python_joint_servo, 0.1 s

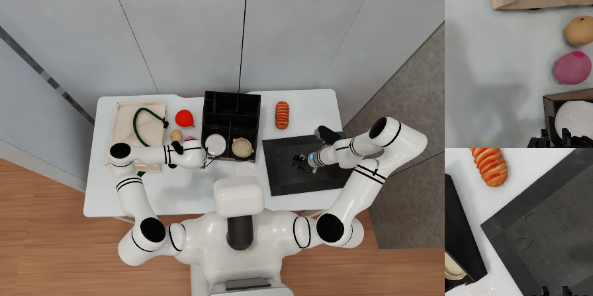R joints 87 51 -41 108 55 7 -54, 283 -269 130, 13 22 -97, -50 -83 -26, 22. L joints -62 -84 -33 -100 -57 72 16, 337 110 116, 24 -5 -97, 95 -21 24, 23. Camera -40 37 1278, 34 0 -94, -4 -100 -1
right.servo_j([1.512, 0.890, -0.717, 1.884, 0.957, 0.119, -0.936])
right.gripper.move(0.022)
left.servo_j([-1.074, -1.472, -0.572, -1.741, -1.001, 1.248, 0.273])
left.gripper.move(0.023)

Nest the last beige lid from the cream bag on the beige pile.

right.gripper.move(0.023)
left.servo_j([-0.978, -1.358, -0.570, -1.813, -0.989, 1.193, 0.320])
